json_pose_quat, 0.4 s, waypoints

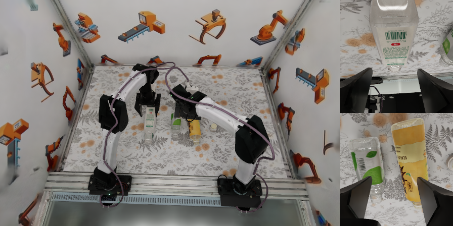R 321 -61 110, 48 -6 -88, -10 -99 1, 75. L 336 140 93, -20 -5 -98, 0 -100 5, 74. Camera -135 6 942, 49 2 -87, 3 -100 -1
{"right": {"position": [0.321, -0.061, 0.110], "rotation": [0.019, 0.967, -0.049, 0.249], "gripper": 0.075}, "left": {"position": [0.336, 0.140, 0.093], "rotation": [0.025, 0.995, -0.004, -0.101], "gripper": 0.074}}

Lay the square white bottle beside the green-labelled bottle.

{"left": {"position": [0.339, 0.137, 0.113], "rotation": [0.041, 0.997, -0.006, -0.072], "gripper": 0.075}}
